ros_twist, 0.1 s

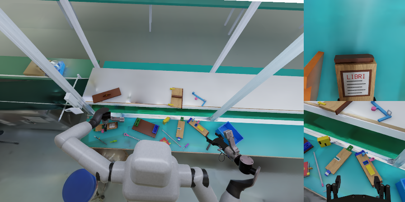R 259 -423 288, 73 32 -61, 40 -92 1, 71. L 360 445 29, -6 25 -97, -98 -22 1, 64. Camera 12 8 1196, 49 1 -87, 6 -100 2

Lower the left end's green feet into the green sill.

right_twist: {linear: {x: 0.000, y: 0.000, z: 0.000}, angular: {x: 0.00, y: 0.00, z: 0.00}}
right_gripper: {position: 0.071}
left_twist: {linear: {x: -0.003, y: 0.000, z: 0.056}, angular: {x: 0.00, y: 0.00, z: 0.00}}
left_gripper: {position: 0.023}
